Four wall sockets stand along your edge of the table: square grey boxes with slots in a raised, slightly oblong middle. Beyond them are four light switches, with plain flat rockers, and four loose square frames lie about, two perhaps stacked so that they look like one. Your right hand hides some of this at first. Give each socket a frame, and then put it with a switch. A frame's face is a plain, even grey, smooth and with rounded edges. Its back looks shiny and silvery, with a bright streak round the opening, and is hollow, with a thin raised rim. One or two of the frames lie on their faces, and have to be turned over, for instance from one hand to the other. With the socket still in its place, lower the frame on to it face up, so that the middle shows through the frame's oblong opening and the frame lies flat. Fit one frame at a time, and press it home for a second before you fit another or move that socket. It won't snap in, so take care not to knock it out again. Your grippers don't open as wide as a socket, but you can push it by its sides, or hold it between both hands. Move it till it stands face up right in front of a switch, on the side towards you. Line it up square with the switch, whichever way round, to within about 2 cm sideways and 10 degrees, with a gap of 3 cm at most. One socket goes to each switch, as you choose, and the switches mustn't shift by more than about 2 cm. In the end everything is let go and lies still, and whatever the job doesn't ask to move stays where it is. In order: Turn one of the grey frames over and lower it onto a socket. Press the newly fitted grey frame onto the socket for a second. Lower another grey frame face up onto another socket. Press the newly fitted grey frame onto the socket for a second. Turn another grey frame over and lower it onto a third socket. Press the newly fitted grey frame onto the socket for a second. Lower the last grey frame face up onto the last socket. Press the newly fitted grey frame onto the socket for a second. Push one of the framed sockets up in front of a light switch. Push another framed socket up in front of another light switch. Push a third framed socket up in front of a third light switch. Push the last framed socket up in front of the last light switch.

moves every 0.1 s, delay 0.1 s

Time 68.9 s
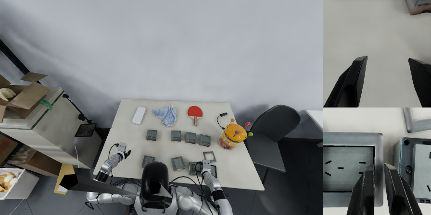C549 R571748314504582558600502490009e570692248 L434731345524568570595501467048e410698272

hold
hold
hold
R499499500500500500506
R500499500500500500506
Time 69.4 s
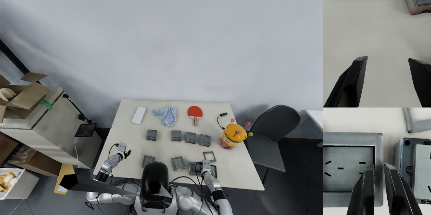C549 R571749314504581558600502490009e570692248 L434731345524568570595501467048e410698272

R499499500500500500505
hold
hold
hold
R498496500500500501520
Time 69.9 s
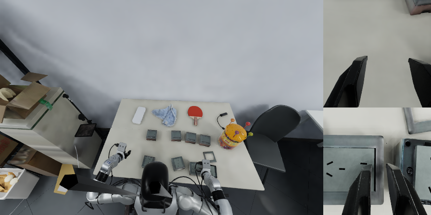C549 R571748314504581558600502491014e570692248 L434731345524568570595501467048e410698272

R495492500500500501520
R487492500500500500529
R481496500500500499519
R478499500500500500527
R479501499499500500518
